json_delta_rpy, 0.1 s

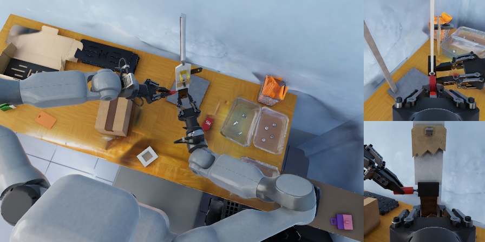R 542 -38 165, 83 52 -21, 54 -84 0, 33. L 514 11 203, 41 -62 -67, -84 -54 -1, 13. Camera 123 -169 1282, 26 9 -96, 31 -95 0

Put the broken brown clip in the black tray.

{"right": {"position": {"x": 0.0, "y": 0.7, "z": 0.1}, "grip": 0.00}, "left": {"position": {"x": -4.3, "y": 7.1, "z": 0.1}, "grip": 0.00}}
